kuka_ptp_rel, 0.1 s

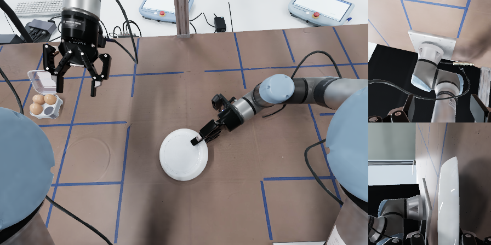R joints 89 -51 100 -71 -34 -72, 429 -25 74, -50 84 -19, 9 -17 -98, 35. L joints -92 -130 -46 -153 98 -13, 482 255 324, -85 16 -50, -3 -97 -26, 70. Camera 223 -15 694, 42 4 -91, -2 -100 -5

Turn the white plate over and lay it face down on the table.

R: PTP_REL {A1 0.79, A2 -1.50, A3 1.59, A4 -6.31, A5 -2.52, A6 5.02}
R: GRIP(56.5)
L: GRIP(70.1)
